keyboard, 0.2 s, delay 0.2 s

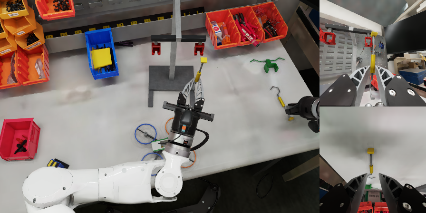R 496 859 471, -13 84 52, -97 0 -24, 27. L 106 629 419, 28 -37 88, 96 4 -29, 11. Camera 916, 0 88 47, 100 0 0

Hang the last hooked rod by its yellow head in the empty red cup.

L> w1 x11
